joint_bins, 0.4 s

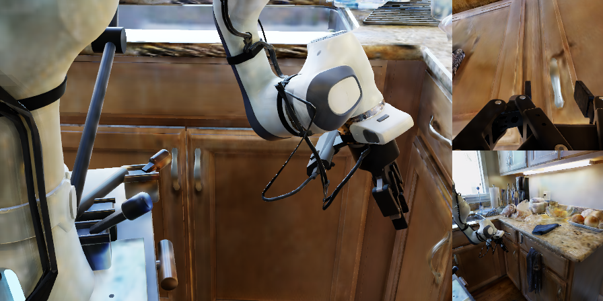R joints 66 63 -33 -112 16 175 63, 257 -563 -227, -22 -39 -89, 88 -47 -1, 51. Camera -484 -139 323, 87 -13 -47, -15 -99 0

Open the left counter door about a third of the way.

130 149 124 145 130 127 137 147
